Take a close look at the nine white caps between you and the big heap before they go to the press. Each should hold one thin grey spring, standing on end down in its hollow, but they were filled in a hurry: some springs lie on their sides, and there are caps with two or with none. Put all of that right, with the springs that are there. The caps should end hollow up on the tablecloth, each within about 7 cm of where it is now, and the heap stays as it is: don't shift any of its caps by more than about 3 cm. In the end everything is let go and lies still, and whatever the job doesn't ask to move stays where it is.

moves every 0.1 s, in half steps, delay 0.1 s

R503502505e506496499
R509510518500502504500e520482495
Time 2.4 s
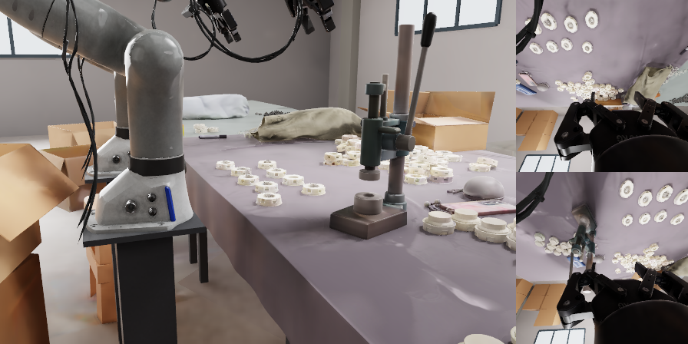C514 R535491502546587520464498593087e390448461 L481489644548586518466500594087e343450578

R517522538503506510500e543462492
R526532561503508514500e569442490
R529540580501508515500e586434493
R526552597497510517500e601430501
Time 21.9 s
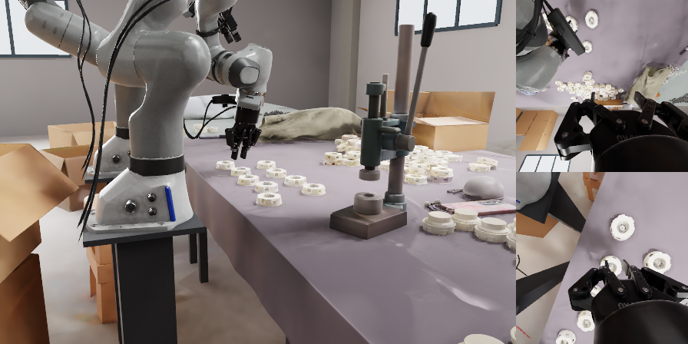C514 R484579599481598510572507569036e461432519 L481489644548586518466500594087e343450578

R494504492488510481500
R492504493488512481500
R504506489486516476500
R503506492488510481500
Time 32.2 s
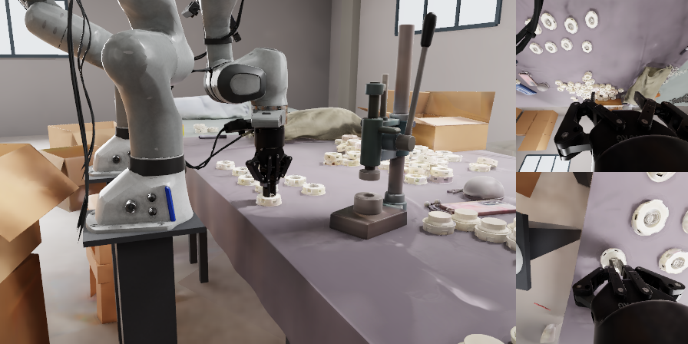C514 R507586519501600499579500562016e456424497 L481489644548586518466500594087e343450578

hold
hold
R500500500500500500492
R500500500500500500486
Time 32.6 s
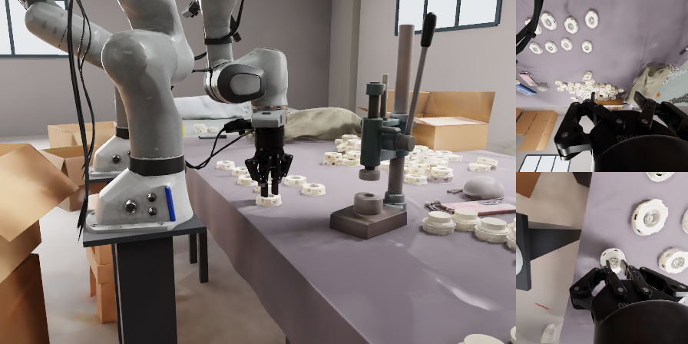C514 R507586519501600499579500561026e456424497 L481489644548586518466500594087e343450578

R500500500500500500489
hold
hold
hold
R500496500509504504484
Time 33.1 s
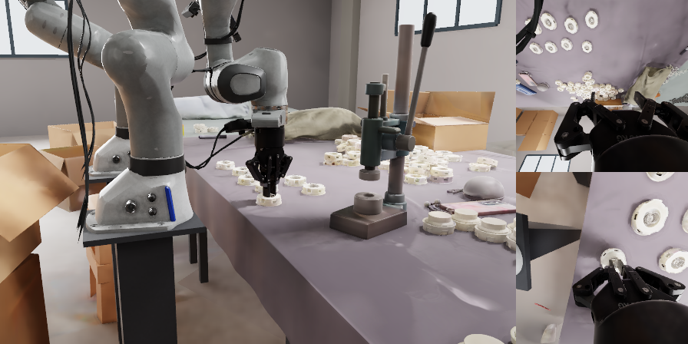C514 R507586519501600499579500561016e456424496 L481489644548586518466500594087e343450578

R500490500517508507484
R499488503528512511485
R500486504533514512490
R501490502536514513490
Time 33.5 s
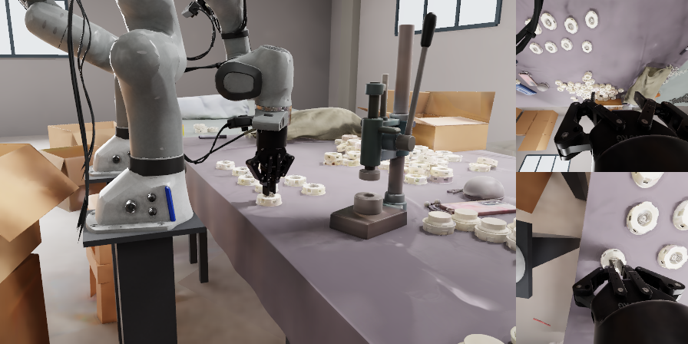C514 R506585519494599516584497554016e455423495 L481489644548586518466500594087e343450578

R505492502533514512490
R503494501533514512490
R501494502533514512490
R504496500535514512490
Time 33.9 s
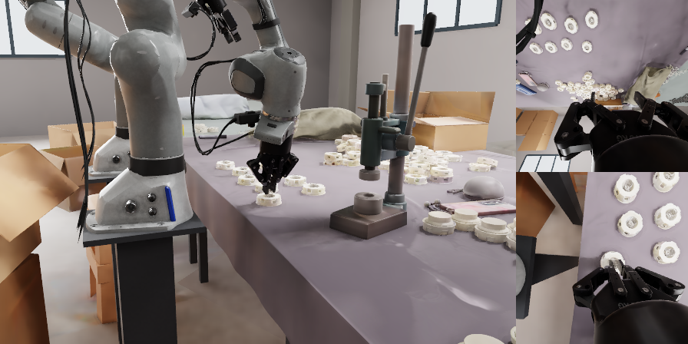C514 R506583520488591540590493542016e458423491 L481489644548586518466500594087e343450578

R504496500533514512490
R503498501533514512490
R502498499533514512490
R502502499533514512490
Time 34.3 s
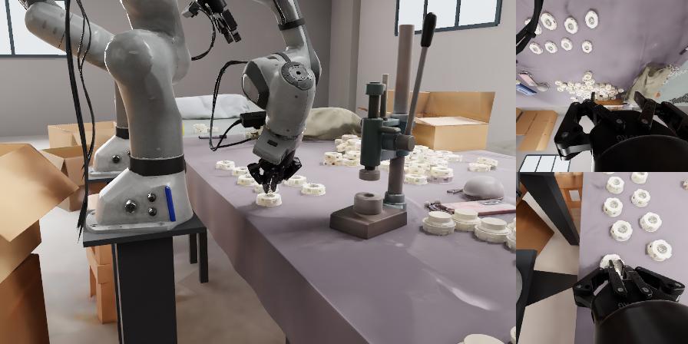C514 R506582520486577562595493530016e468425485 L481489644548586518466500594087e343450578

R504504498533514512490
R502506499533512512490
R501504497531512513490
R501504497531514513490
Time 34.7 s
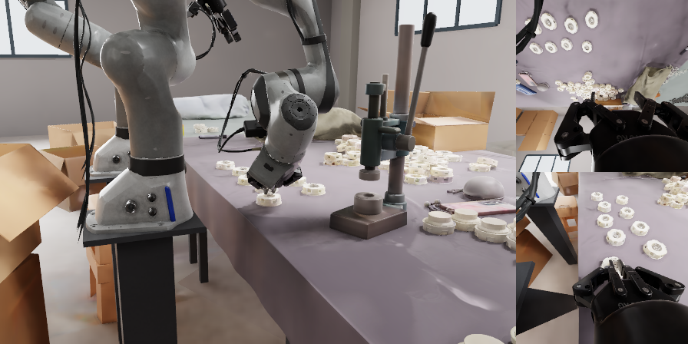C514 R506583520487559580598497518016e481430475 L481489644548586518466500594087e343450578

R501506497533514512490
R501506497519508506521
R502504495505500502521
R500496500496496500521
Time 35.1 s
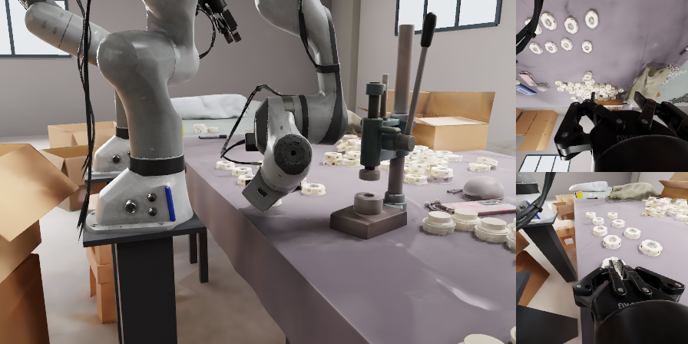C514 R507584520490546588599500511025e490436467 L481489644548586518466500594087e343450578

R496496502498498501511
R496500497
hold
hold
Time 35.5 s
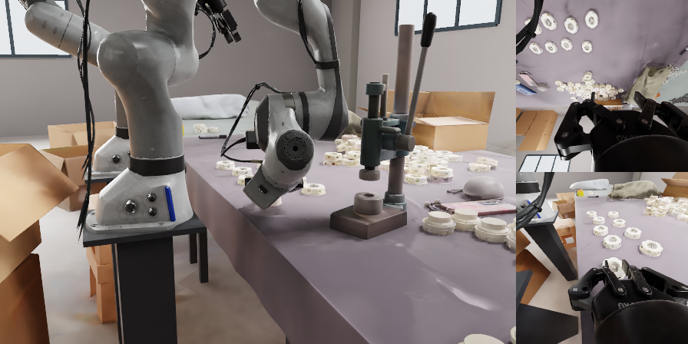C514 R506583520490546588599500512036e489436468 L481489644548586518466500594087e343450578

hold
hold
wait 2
R500488500490498498500
R500476500479496495500
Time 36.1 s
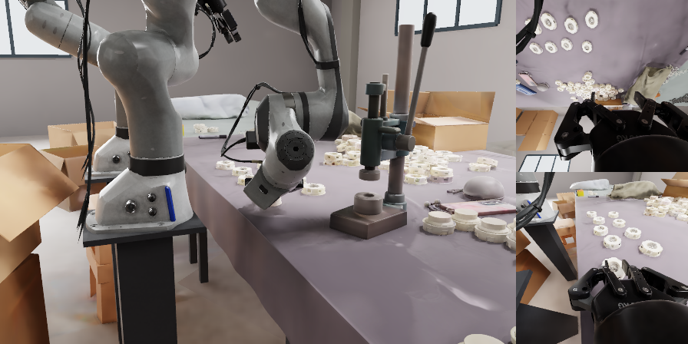C514 R507583520489548587599500512036e484433471 L481489644548586518466500594087e343450578

R502452508467492492500
R505438518462492492500
R516426532462492490500
R525420541462494490500
